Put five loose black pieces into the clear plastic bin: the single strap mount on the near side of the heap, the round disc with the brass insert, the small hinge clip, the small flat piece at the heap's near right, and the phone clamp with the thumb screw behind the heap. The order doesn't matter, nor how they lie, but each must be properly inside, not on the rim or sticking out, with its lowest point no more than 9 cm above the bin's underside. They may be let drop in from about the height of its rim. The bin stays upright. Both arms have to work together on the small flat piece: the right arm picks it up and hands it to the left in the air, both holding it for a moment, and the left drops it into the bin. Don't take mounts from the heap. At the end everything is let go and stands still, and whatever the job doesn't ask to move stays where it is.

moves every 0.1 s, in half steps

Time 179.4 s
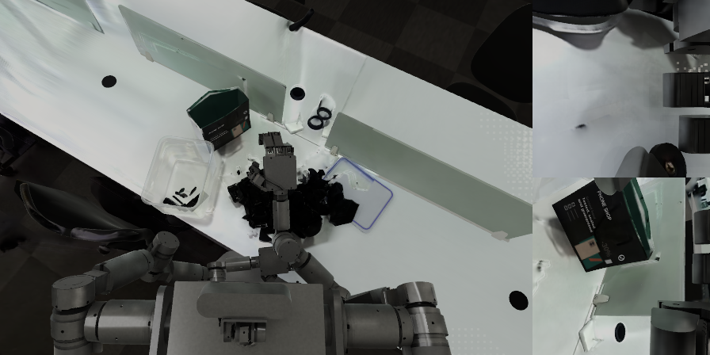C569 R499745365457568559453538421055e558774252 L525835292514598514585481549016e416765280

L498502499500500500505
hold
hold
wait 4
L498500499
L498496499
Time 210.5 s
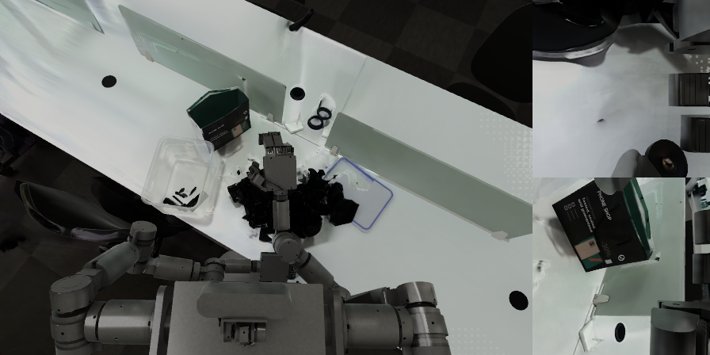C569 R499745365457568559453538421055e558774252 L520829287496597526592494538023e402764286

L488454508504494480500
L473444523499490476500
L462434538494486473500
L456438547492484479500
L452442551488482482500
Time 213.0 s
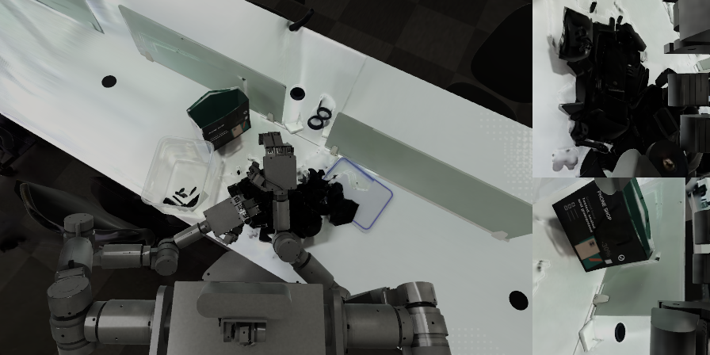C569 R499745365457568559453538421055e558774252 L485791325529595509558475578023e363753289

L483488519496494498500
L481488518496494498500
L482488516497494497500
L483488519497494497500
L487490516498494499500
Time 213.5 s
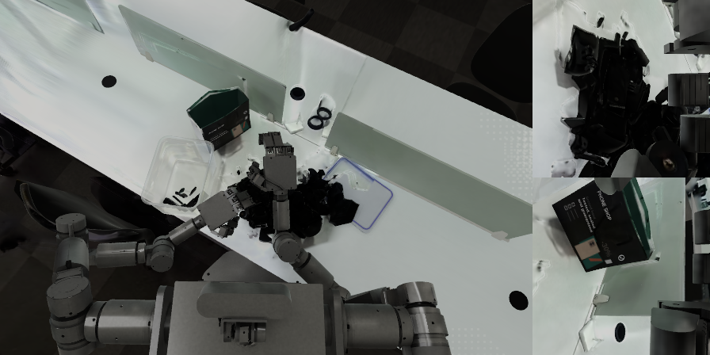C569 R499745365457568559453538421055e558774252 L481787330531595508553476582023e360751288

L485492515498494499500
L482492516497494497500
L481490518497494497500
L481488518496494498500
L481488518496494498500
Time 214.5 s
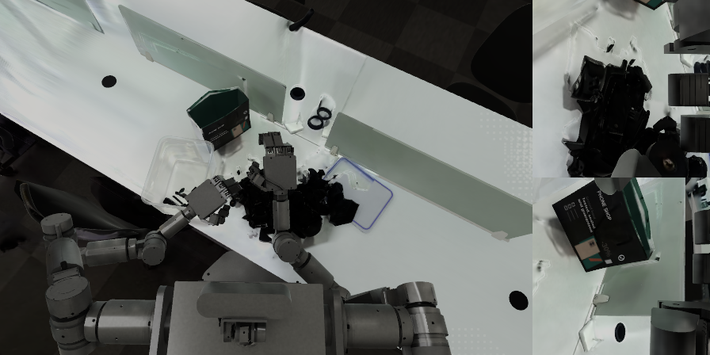C569 R499745365457568559453538421055e558774252 L472782338534594506543479588023e354748288

L480492517498492499500
L480490517497494497500
L480490517497494497500
L485492515
L485494515498496499500
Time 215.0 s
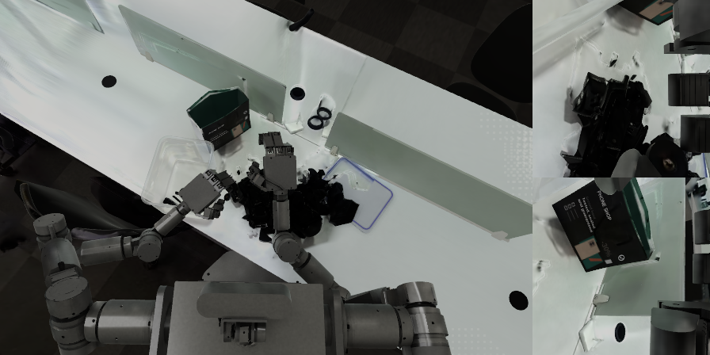C569 R499745365457568559453538421055e558774252 L466780343535593506537480590023e352745287

L480492517498494499500
L478492517496492498500
L480492517496492498500
L480492517498494499500
L478492517498494499500
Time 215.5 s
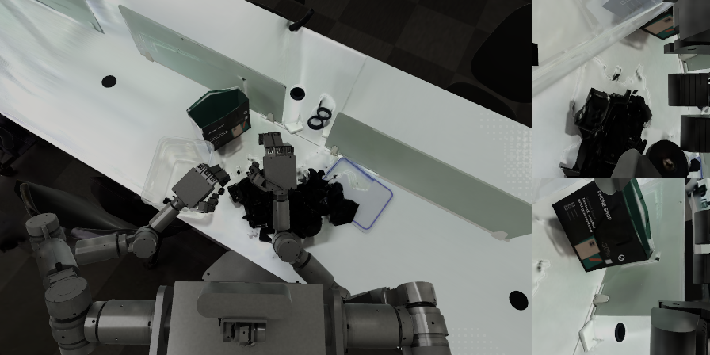C569 R499745365457568559453538421055e558774252 L461778347536593506532482593023e349743287

L484494513
L484496513498494499500
L479496515498492499500
L478494517496494498500
L478494517498494499500
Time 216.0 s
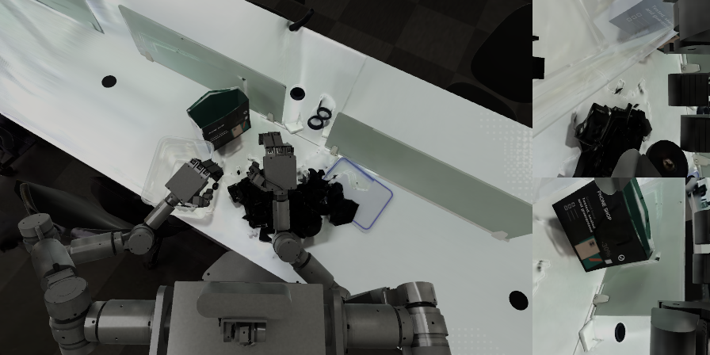C569 R499745365457568559453538421055e558774252 L455776351536593507526483595023e347740286

L478496517498494499500
L478496517497494501500
L481496514497494501500
L482496512498494499500
L479498515498494499500
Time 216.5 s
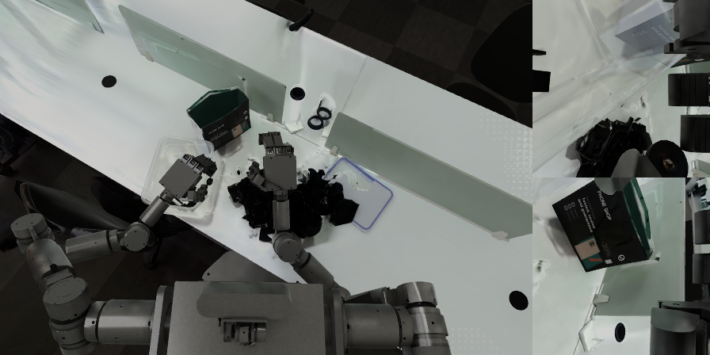C569 R499745365457568559453538421055e558774252 L450775355536593506521485597023e345738286

L478498517497494501500
L476498516497494501500
L476500516498492499500
L476500516497492501500
L481498514
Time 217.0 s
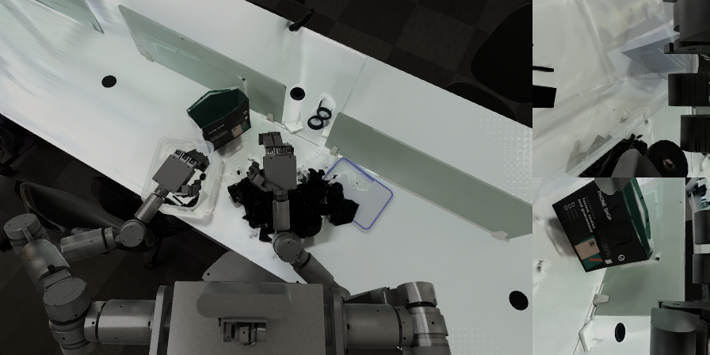C569 R499745365457568559453538421055e558774252 L444775359535594506514488598023e343735285

L482500512497496501500
L477504512497494501500
L475504513497494501500
L475504513499494502500
L477502514499492502500
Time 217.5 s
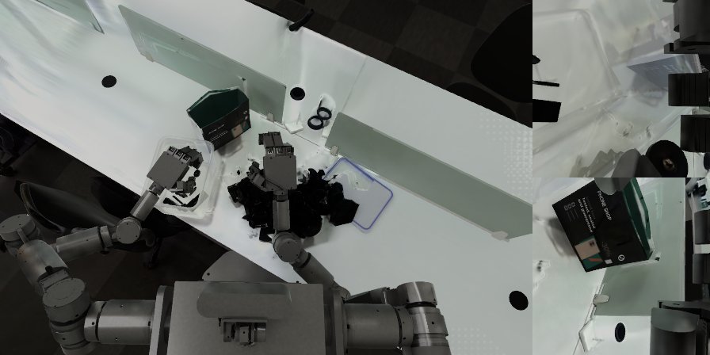C569 R499745365457568559453538421055e558774252 L438776363533594506510490599023e341733285

L479502513497494501500
L482502512497496501500
L489502506
L490502504499496502500
L486504507
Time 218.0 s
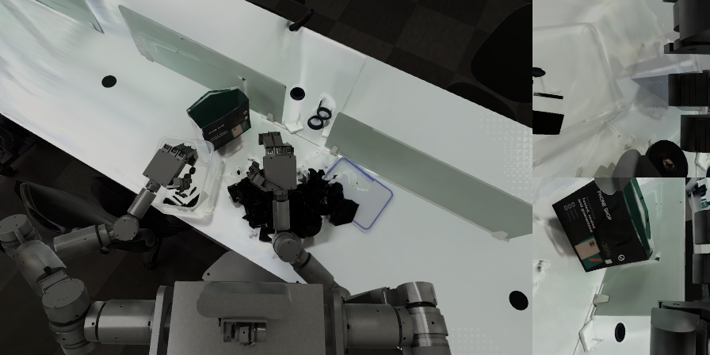C569 R499745365457568559453538421055e558774252 L434776365532595506506491599023e340732284

L486504507497498501500
L486504507
L489504506499496502500
L490504504
L492504503
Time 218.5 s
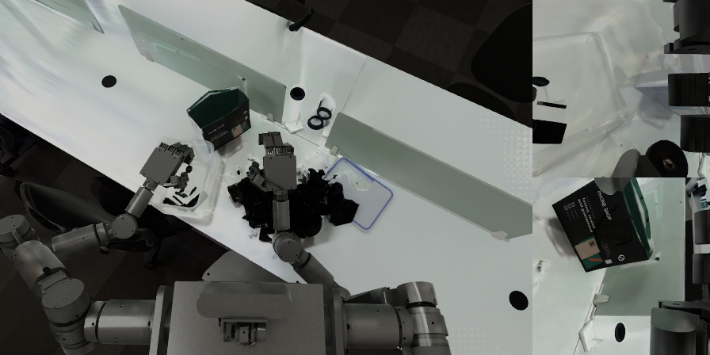C569 R499745365457568559453538421055e558774252 L430777367531595506503492600023e340731284

L492504503499498502500
L492502503
L494502504
L494502504500498500500
L495502502
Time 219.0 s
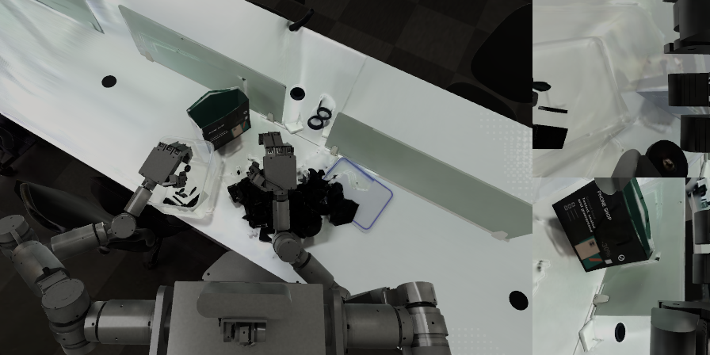C569 R499745365457568559453538421055e558774252 L429778367530595506502493600023e339731284

L495502502
L495500502497498501500
L497502503
L497500503
L496500500
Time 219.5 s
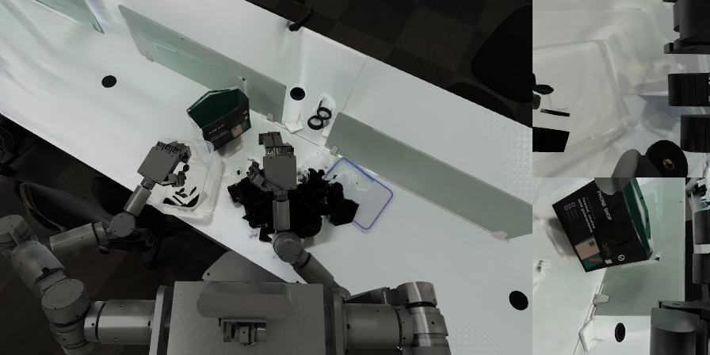C569 R499745365457568559453538421055e558774252 L427778368529595506501494600023e339730284

L495502502
L497502503
L497500503499498502500
L495502502
L496502500
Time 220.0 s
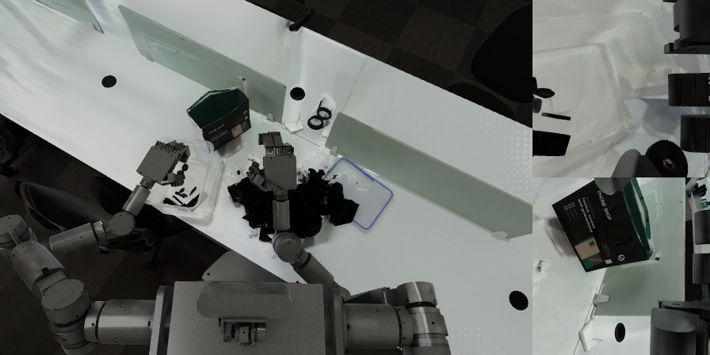C569 R499745365457568559453538421055e558774252 L426778369529596505500494600023e339730284

L497502503
hold
hold
hold
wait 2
L500498500500498500523
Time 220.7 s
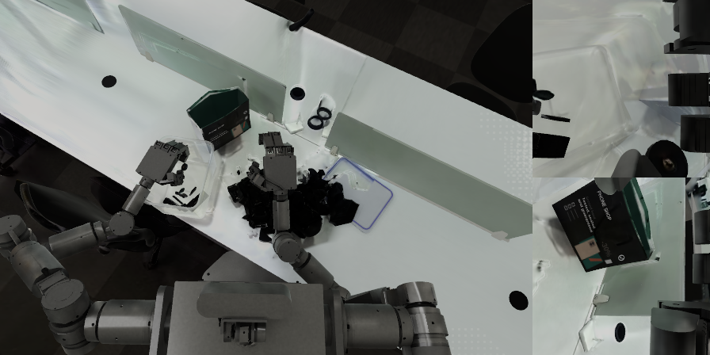C569 R499745365457568559453538421055e558774252 L426778369528596506500494600028e339730284

L498498499500498500523
L501500498500500500509
hold
hold
hold
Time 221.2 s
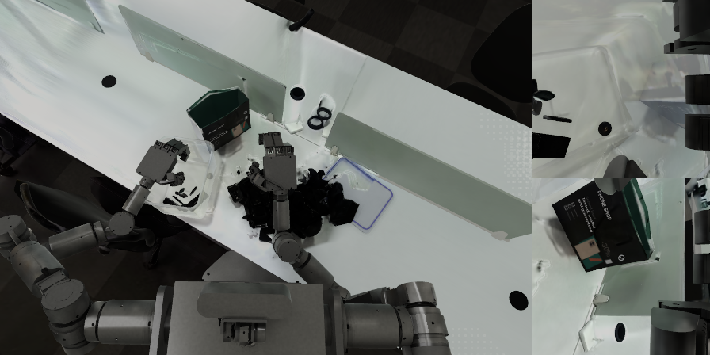C569 R499745365457568559453538421055e558774252 L426779369528596506499494600040e339729284

hold
hold
hold
L500470500
L499440502
L515420491
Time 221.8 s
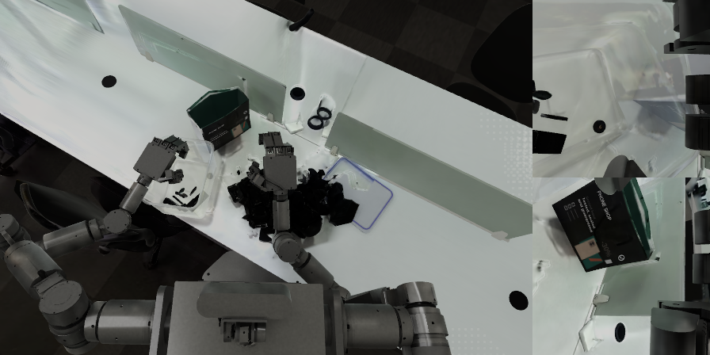C569 R499745365457568559453538421055e558774252 L426770369528596506499494600040e338725284

L528410479
L519446486e497482501
L503486497e498506495
hold
hold
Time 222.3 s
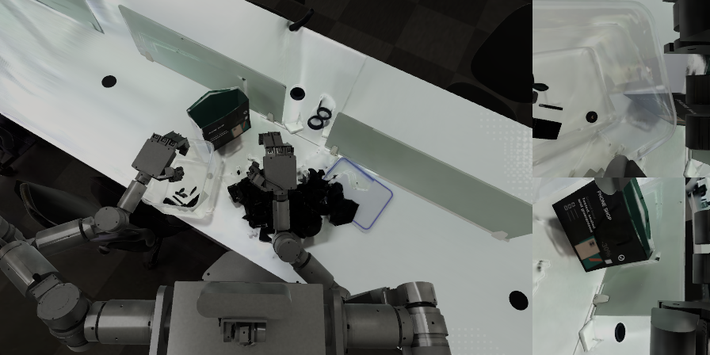C569 R499745365457568559453538421055e558774252 L429761367528596506499494600041e337720285

hold
hold
hold
hold
hold
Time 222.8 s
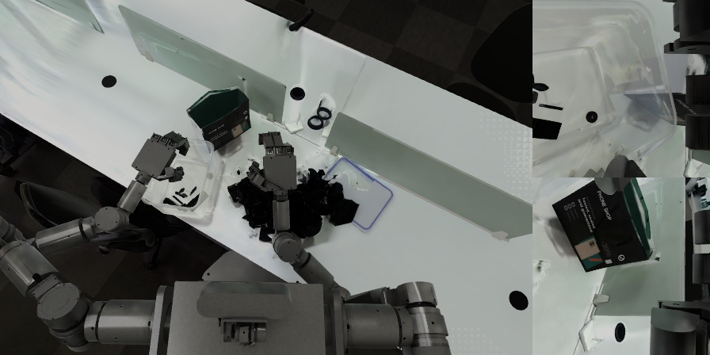C569 R499745365457568559453538421055e558774252 L429761367528596506499494600041e337720285

hold
hold
hold
hold
hold
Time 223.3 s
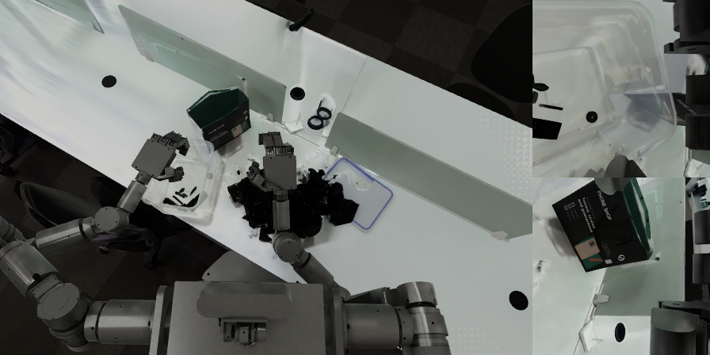C569 R499745365457568559453538421055e558774252 L429761367528596506499494600041e337720285

done
